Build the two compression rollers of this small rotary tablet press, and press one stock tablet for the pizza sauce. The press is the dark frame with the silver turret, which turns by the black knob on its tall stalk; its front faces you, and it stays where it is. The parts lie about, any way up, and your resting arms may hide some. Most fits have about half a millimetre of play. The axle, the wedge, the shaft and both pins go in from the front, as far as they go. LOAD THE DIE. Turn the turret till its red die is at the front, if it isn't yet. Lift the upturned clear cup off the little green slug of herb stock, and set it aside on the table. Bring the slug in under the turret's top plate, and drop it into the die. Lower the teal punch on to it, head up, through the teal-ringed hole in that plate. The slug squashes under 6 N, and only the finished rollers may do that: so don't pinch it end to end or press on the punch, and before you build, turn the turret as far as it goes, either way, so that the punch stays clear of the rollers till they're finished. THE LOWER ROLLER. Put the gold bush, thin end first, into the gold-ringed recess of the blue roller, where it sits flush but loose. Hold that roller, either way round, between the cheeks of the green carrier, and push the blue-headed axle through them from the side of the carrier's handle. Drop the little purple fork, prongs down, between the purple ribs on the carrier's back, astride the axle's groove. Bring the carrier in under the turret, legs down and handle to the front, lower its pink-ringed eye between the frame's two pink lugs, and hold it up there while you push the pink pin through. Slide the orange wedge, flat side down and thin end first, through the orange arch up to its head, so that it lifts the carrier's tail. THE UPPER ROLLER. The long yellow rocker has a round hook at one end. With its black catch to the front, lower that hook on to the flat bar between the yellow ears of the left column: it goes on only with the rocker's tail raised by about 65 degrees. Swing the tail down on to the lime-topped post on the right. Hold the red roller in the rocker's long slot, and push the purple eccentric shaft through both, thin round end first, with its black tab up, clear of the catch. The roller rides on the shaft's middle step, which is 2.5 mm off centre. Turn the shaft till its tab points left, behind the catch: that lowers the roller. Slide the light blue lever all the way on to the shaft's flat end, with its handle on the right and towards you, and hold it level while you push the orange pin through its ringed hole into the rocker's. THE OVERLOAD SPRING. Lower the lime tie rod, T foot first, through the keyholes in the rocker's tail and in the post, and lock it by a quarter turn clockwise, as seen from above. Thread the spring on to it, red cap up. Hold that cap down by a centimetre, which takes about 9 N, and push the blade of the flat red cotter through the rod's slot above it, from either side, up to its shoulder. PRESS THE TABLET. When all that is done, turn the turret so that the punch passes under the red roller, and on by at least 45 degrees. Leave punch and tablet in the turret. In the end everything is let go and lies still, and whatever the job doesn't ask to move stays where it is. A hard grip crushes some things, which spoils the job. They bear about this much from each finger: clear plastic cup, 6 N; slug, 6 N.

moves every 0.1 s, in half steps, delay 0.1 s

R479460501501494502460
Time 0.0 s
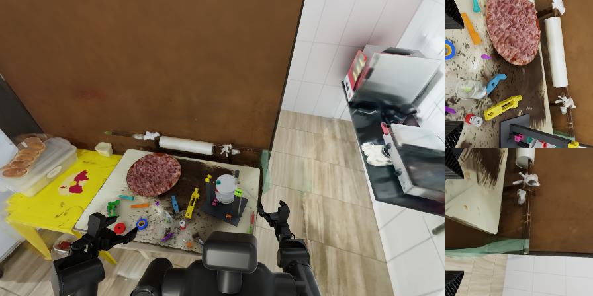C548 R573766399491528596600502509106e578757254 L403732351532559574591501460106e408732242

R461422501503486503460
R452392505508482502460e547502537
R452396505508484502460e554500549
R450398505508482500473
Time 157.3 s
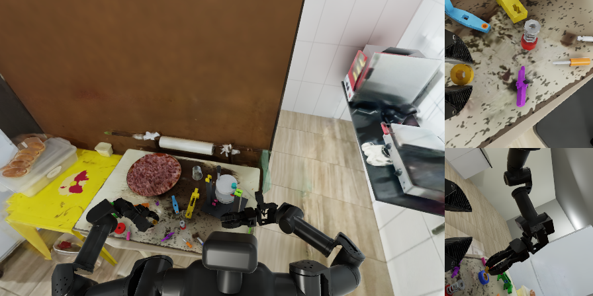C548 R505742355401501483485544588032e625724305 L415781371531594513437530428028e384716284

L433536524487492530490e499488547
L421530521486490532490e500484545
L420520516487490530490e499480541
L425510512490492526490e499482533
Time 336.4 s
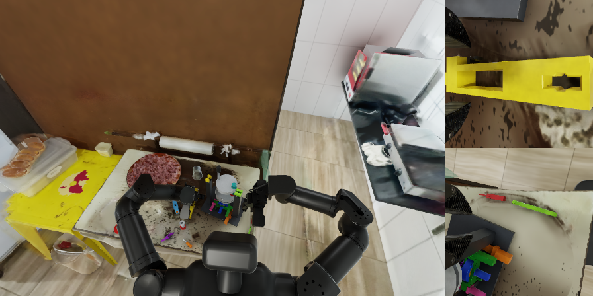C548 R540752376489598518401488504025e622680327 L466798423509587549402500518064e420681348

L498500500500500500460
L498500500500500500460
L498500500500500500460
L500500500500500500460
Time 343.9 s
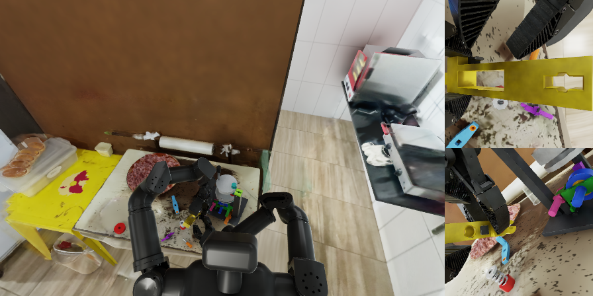C548 R475758365453537580451565442053e573702350 L472771377472595487411479541043e437669352

R493504496503496497500e501526494 Le490510500
R492502498e504532493 Le490510500
R492504498502498500500
R492500498
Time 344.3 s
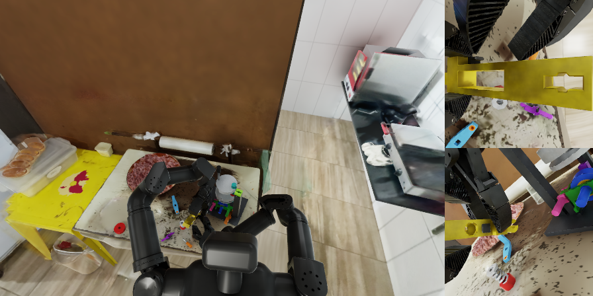C548 R474758365452536580454567442053e573705349 L472771377472595486411480541043e436670352

R495502497502498499500
R493502496502496499500e504524493
R493502496e506530491
R495504497500498500500
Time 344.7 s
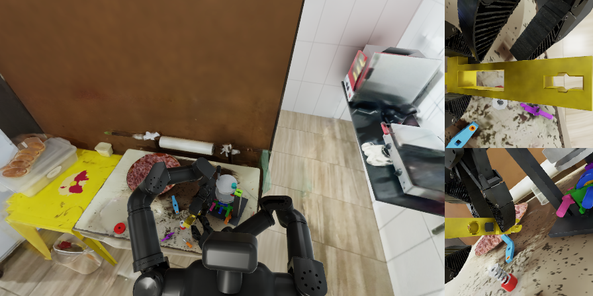C548 R473758364451534580456569443053e573707348 L472771377472595487411479542043e436670352

R494502499502498500500
R494502499504498499500
R495502497e502522492
R497502497e504522493
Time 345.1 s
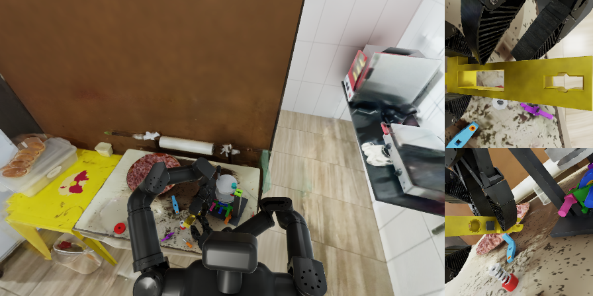C548 R472758364450533580456570444053e573709348 L472771377472595487411479542043e436670352

hold
hold
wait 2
R491504512500498498492
R484508523500498498492
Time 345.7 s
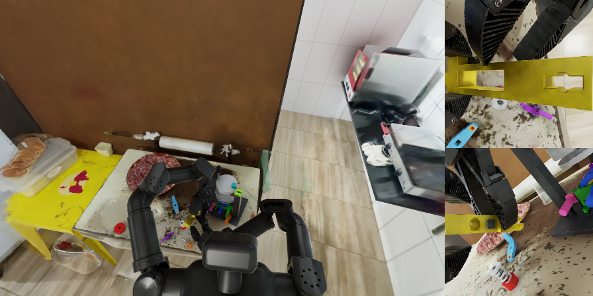C548 R471759364449533579457570443052e573711347 L472771377472595487411479541043e436670352

R486504524500500498494
R488504518e497516495
R489504514e498520491
R491508512
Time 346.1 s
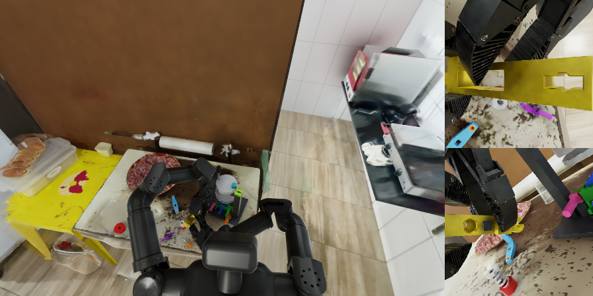C548 R469760368449534579458571443046e572712347 L472771377472595487411479541043e436670352

R494504509
R494502509
R490504508
R490504510e497518493
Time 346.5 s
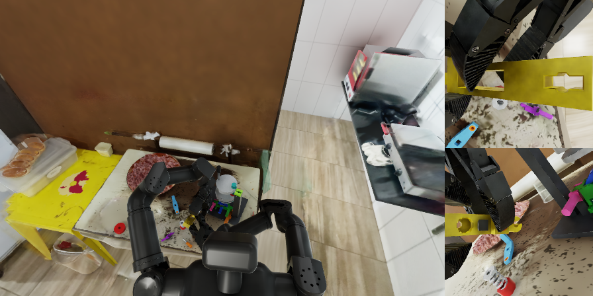C548 R468761370450534579458571443046e572713346 L472771377472595487411479541043e436670352

R492504508e500520492
R497504503500502502460
R500500502500502500460
R500500500500500500465
